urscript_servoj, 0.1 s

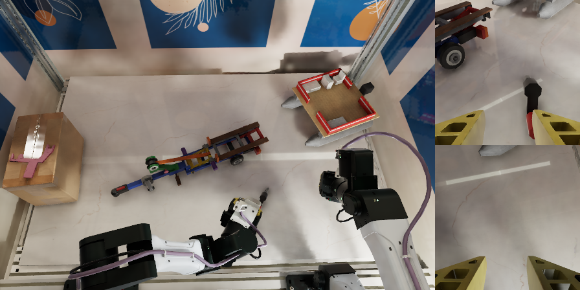R joints 3 56 53 -56 12 12, 241 -326 175, 51 -17 -84, -23 -97 6, 31. L joints -77 113 49 33 -43 -21, 217 -108 71, 82 -44 -37, -48 -88 -1, 36. Camera -37 -10 905, 48 -1 -88, -2 -100 0
servoj([0.0441, 0.9756, 0.9208, -0.9729, 0.2028, 0.2025]) # right
rq_move(170) # right
servoj([-1.3391, 1.9637, 0.8571, 0.5725, -0.7576, -0.3671]) # left
rq_move(157) # left

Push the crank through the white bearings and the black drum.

servoj([0.0392, 0.9814, 0.9517, -0.9400, 0.1762, 0.1835]) # right
rq_move(171) # right
servoj([-1.3480, 2.0443, 0.8925, 0.6722, -0.7549, -0.3554]) # left
rq_move(154) # left
